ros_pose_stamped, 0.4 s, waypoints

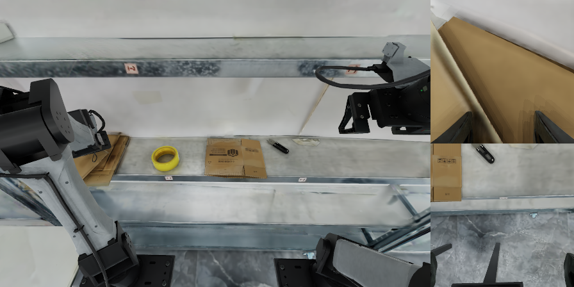R 188 -275 315, 47 -1 -88, -2 -100 0, 98. L 404 498 50, 60 52 -61, 57 -81 -13, 47. Camera -94 12 547, 71 3 -70, 3 -100 -1
right_pose: {position: {x: 0.1883, y: -0.2747, z: 0.3146}, orientation: {x: 0.970, y: -0.011, z: 0.241, w: 0.003}}
right_gripper: {position: 0.0982}
left_pose: {position: {x: 0.4041, y: 0.4978, z: 0.0503}, orientation: {x: -0.863, y: -0.243, z: -0.402, w: 0.189}}
left_gripper: {position: 0.0466}

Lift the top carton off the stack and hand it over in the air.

right_pose: {position: {x: 0.1883, y: -0.2747, z: 0.3147}, orientation: {x: 0.970, y: -0.011, z: 0.241, w: 0.003}}
left_pose: {position: {x: 0.4028, y: 0.4995, z: 0.0502}, orientation: {x: -0.864, y: -0.243, z: -0.400, w: 0.188}}
left_gripper: {position: 0.0463}
